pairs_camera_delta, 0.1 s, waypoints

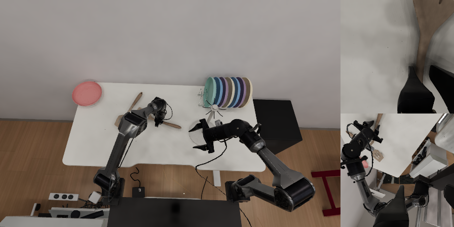R 106 112 853, -70 27 66, 24 96 -14, 65. L -65 47 1244, -1 45 89, 29 -85 44, 28. Camera 1141, 2 -46 -89

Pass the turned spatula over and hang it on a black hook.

R: position x=+0 y=+0 z=-1 rotation rx=+0.2 ry=-0.1 rz=+0.0 grip=-1 | L: position x=+0 y=+0 z=+0 rotation rx=-0.2 ry=-0.3 rz=-0.2 grip=-1
